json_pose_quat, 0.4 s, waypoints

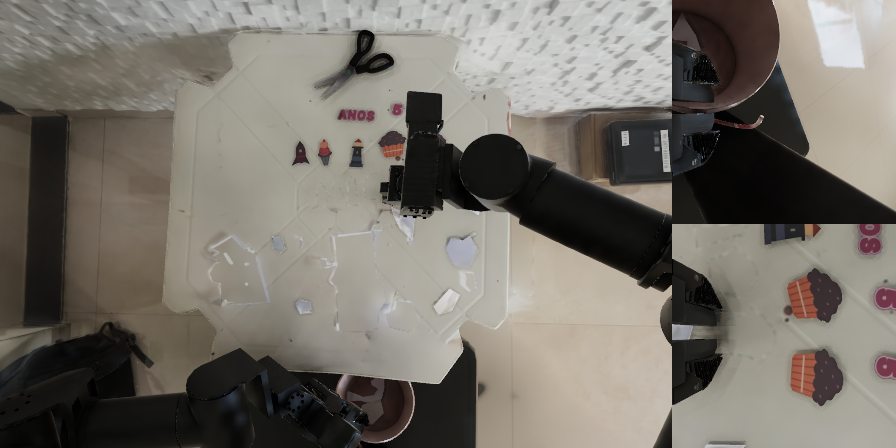R 425 -78 16, 0 0 -100, -7 -100 0, 12. L 2 6 -35, -50 -49 -72, -81 54 20, 10. Camera 315 -4 895, 7 6 -100, 2 -100 -5
{"right": {"position": [0.425, -0.078, 0.016], "rotation": [0.000, 0.999, -0.034, 0.002], "gripper": 0.012}, "left": {"position": [0.002, 0.006, -0.035], "rotation": [0.367, 0.470, -0.798, 0.088], "gripper": 0.010}}

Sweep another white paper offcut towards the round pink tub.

{"right": {"position": [0.425, -0.079, 0.015], "rotation": [0.001, 0.999, -0.034, 0.002]}, "left": {"position": [0.002, 0.005, -0.035], "gripper": 0.000}}
